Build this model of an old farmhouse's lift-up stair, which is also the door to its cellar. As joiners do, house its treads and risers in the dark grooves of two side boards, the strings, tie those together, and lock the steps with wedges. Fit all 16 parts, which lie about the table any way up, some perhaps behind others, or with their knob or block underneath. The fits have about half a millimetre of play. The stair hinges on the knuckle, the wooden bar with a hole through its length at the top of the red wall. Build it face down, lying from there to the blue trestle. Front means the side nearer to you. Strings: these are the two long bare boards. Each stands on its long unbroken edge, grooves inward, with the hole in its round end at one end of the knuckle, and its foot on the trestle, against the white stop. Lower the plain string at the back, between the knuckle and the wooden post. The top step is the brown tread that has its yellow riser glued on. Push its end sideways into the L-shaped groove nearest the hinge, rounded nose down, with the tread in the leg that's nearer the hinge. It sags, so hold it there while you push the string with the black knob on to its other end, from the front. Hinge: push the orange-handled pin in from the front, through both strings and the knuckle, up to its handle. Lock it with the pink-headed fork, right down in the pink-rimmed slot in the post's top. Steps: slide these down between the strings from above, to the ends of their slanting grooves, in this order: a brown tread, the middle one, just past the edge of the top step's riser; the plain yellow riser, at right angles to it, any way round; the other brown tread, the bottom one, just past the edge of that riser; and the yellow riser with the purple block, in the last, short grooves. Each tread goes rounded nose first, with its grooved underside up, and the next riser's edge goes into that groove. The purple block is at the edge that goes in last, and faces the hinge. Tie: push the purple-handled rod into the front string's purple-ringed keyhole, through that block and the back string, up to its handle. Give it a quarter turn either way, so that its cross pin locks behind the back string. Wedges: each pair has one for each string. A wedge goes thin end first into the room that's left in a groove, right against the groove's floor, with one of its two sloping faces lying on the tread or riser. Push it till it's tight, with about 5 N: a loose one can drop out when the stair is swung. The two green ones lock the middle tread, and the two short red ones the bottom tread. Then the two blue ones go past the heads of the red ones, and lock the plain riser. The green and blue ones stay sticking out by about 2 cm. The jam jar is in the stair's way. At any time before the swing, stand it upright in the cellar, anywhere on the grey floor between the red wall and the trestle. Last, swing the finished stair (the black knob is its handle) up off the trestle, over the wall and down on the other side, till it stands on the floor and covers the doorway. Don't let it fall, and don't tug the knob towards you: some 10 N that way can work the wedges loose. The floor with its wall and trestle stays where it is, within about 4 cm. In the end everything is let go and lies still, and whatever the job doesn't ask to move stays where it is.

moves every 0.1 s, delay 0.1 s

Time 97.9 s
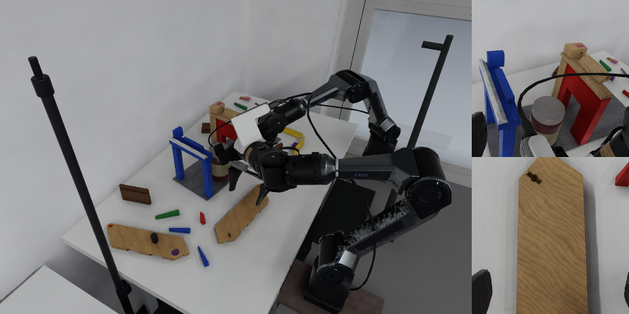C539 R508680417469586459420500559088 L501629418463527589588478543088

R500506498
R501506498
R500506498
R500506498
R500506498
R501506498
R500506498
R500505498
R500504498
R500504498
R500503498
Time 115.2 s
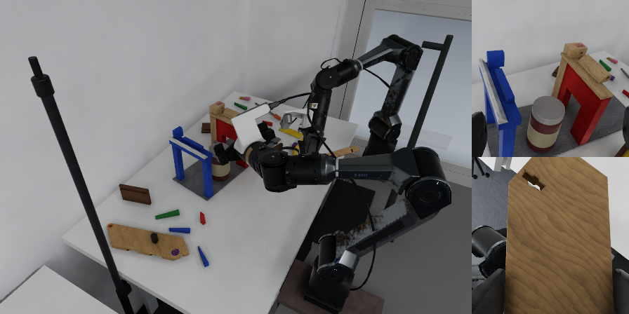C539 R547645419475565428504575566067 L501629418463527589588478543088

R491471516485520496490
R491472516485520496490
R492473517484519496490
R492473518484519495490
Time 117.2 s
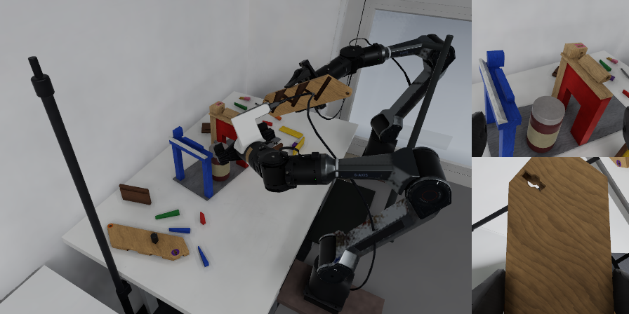C539 R539615449422522441544586475067 L501629418463527589588478543088

R502500497
R502500497
R501500497
R502499497
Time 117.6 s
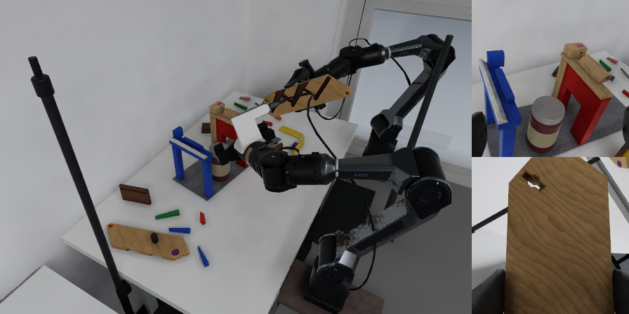C539 R538615449422522441544586475067 L501629418463527589588478543088

R502499497
R502499497
R501499497
R501499497
R501499497
R501499497
R501499497
R501499497
R501499497
R501499498
R501499498
R501499497
R501499498
R501499498
R501499497
R501499497
R501499498
R501499498
R501499498
R501499497 L504498503501500496500
R501499497 L508496505503500492500
R501499498 L512494507505500486500
R501499498 L515491509507500484500
R501499498 L517489510507500481500
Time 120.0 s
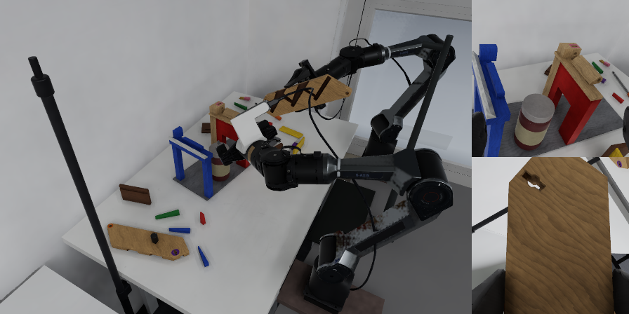C539 R538615449422522441544586475067 L504628419466528590584467543088

R501499497 L519487511508500480500
R501499497 L520487510508501479500
R501499498 L520487510507501479500
R501499498 L520487509507501479500
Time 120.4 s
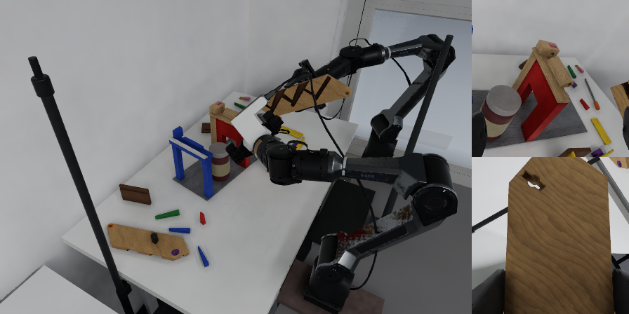C539 R538615449422522441544586475067 L510625422471527592574445539088

R501499497 L521487509506501479500
R501499498 L521488509506500479500
R501499498 L521488508506500479500
R501499498 L520488507505500479500
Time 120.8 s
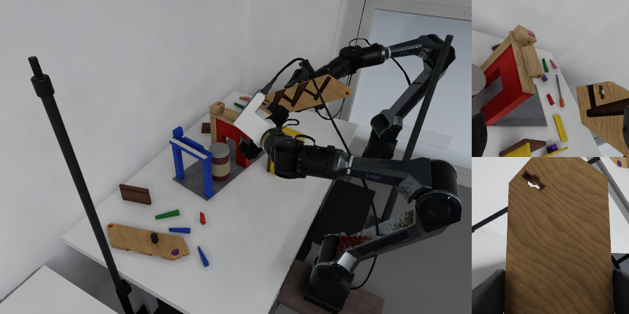C539 R539615449422522441544586475067 L519621426480527594555424534088

R501499498 L519488506505500479500
R501499498 L519488506504500478500
R501499498 L520488506504500478500
L520488505503499478500
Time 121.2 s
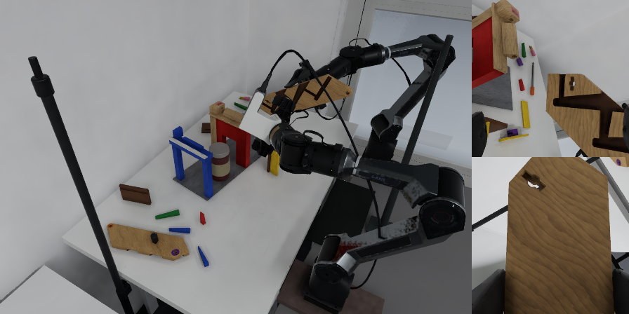C539 R539615449423522441544586475067 L525617427485526595537412530088

L519488504503499478500
L518488503503499478500
L517488503503499478500
L518488503502499478500
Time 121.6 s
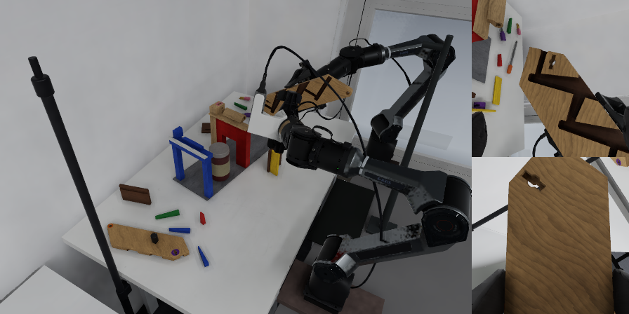C539 R539615449423522441544586475067 L532613428492526596513405527088

L517488503502499479500
L516489502501498479500
L516489502501498478500
L516489502501498478500
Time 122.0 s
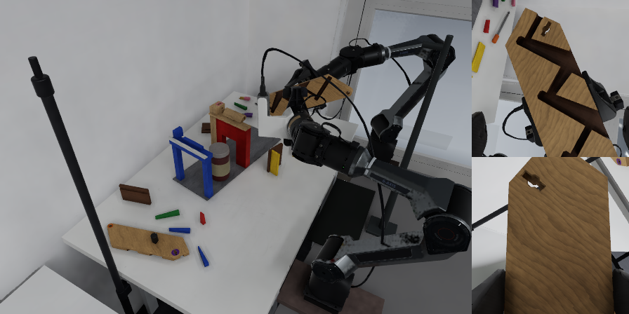C539 R539615448423522441544586475067 L541609429500526596486404526088

L515489502501498478500
L515489503500498478500
L514489504500497478500
L508492509500497485500
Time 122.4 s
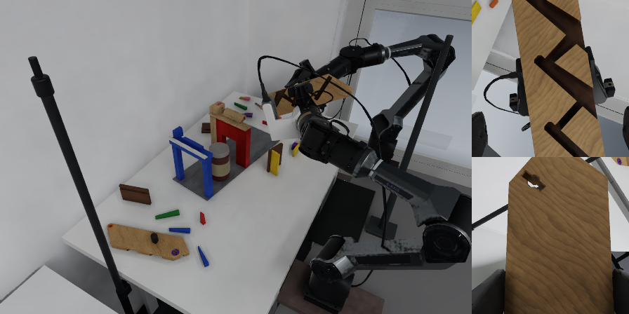C539 R539615448423522440544586475067 L548607429509526596462412528088

L499494514501496492500
L492496516502495497500
L489496516502494499500
L488498515501494500500
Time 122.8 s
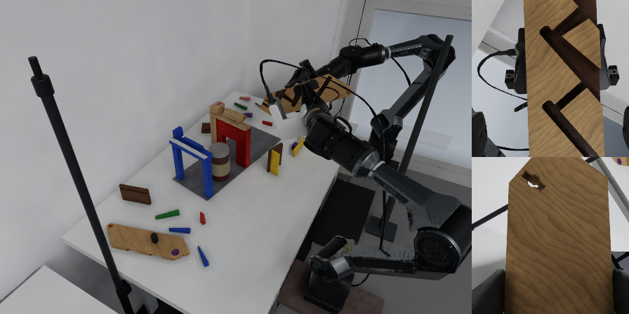C539 R539615448423522440544586475067 L552605431511525596456414527088

L487499514501494500500
L487499514501495501500
L487499514501495501500
L488498512501495502500
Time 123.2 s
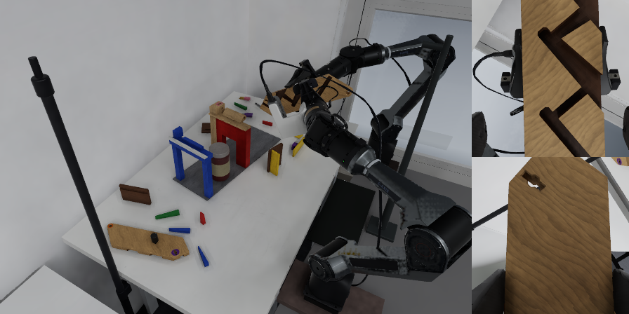C539 R539615448423522440544586475067 L551606434511525596455415527088

L488497509501495502500
L488496507501495502500
L488496506501495502500
L488496506501495502500
